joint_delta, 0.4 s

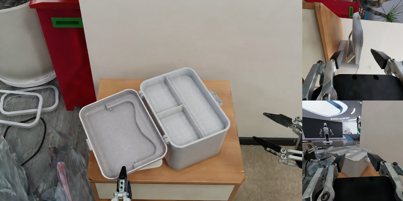R joints -16 60 6 71 39 -12 -50, 704 -67 630, 50 86 3, 86 -50 7, 66. L joints 59 -70 -23 -114 -111 -14 -22, 629 231 543, 100 -3 1, -1 9 100, 74. Camera 301 195 1263, 60 -3 -80, -2 -100 2

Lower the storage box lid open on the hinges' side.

R500500500500500500500535 L538504496450509486489501
